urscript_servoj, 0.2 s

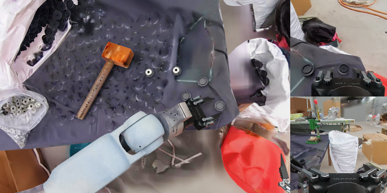R joints -97 80 33 129 10 -13 -5, 424 -197 127, 96 16 -23, 16 -99 -3, 103. L joints -8 -48 63 -89 -62 30 11, 544 10 14, 31 -56 -77, -88 -47 -1, 47. Camera 448 -3 859, 14 27 -95, 3 -96 -27
servoj([-1.6932, 1.4048, 0.5737, 2.2447, 0.1680, -0.2322, -0.0898]) # right
rq_move(0) # right
servoj([-0.1328, -0.8462, 1.0971, -1.5521, -1.0881, 0.5283, 0.1937]) # left
rq_move(139) # left

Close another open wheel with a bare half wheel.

servoj([-0.1177, -0.8760, 1.1042, -1.5165, -1.0804, 0.5145, 0.1898]) # left
